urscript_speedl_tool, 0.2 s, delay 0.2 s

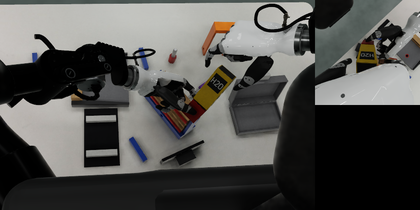R 215 551 315, -31 88 -36, -77 -2 64, 66, tips -35 101 225, -27 182 202, -40 120 159, -60 125 150, -80 130 142. L 182 643 277, 86 -2 -51, 44 55 71, 28, tips 36 122 223, 32 167 207, 41 123 159, 61 128 151, 82 134 144. Camera 879, 13 91 40, 99 -14 0

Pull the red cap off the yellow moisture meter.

speedl(in_tool([-0.002, -0.009, 0.011, -0.12, 0.38, -0.06]), a=5) # right
rq_move(66) # right
set_thumb([0.000, 0.000, 0.000]) # right
set_index([0.000, 0.000, 0.000]) # right
set_middle([0.000, 0.000, 0.000]) # right
set_ring([0.000, 0.000, 0.000]) # right
set_little([0.000, 0.000, 0.000]) # right
speedl(in_tool([-0.002, 0.020, -0.003, -0.07, 0.07, 0.35]), a=5) # left
rq_move(255) # left
set_thumb([0.000, 0.000, 0.000]) # left
set_index([0.000, 0.000, 0.000]) # left
set_middle([0.000, 0.000, 0.000]) # left
set_ring([0.000, 0.000, 0.000]) # left
set_little([0.000, 0.000, 0.000]) # left
